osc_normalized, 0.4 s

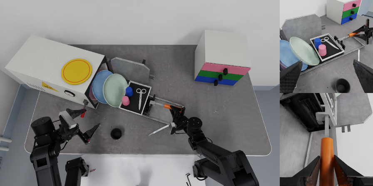R 313 -171 102, 81 50 -30, 37 -3 93, 22. L 201 213 292, 64 -65 -41, -71 -70 0, 85. Camera -3 3 982, 42 0 -91, 0 -100 0

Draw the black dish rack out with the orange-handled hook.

[-0.108, -0.327, 0.003, 0.007, 0.002, -0.002, 1.00, 0.000, 0.000, 0.000, 0.000, 0.000, 0.000, -0.96]
